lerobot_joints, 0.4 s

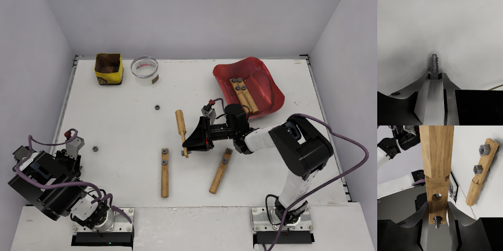R joints 30 104 37 43 -57 72, 226 18 134, -1 98 -22, 1 -22 -98, 26. L joints 54 81 33 -33 33 79, 172 439 21, 49 -23 -84, -40 -92 1, 20. Camera -164 18 978, 49 0 -87, -1 -100 0
{"right_j1.pos": 29.5, "right_j2.pos": 104.4, "right_j3.pos": 37.4, "right_j4.pos": 42.9, "right_j5.pos": -56.7, "right_j6.pos": 71.8, "right_grip.pos": 28, "left_j1.pos": 53.9, "left_j2.pos": 80.6, "left_j3.pos": 32.7, "left_j4.pos": -33.2, "left_j5.pos": 32.6, "left_j6.pos": 78.8, "left_grip.pos": 22}

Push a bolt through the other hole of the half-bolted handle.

{"right_j1.pos": 29.5, "right_j2.pos": 104.4, "right_j3.pos": 37.4, "right_j4.pos": 42.9, "right_j5.pos": -56.7, "right_j6.pos": 71.8, "right_grip.pos": 0, "left_j1.pos": 48.8, "left_j2.pos": 71.9, "left_j3.pos": 34.8, "left_j4.pos": -43.6, "left_j5.pos": 34.6, "left_j6.pos": 78.3, "left_grip.pos": 0}
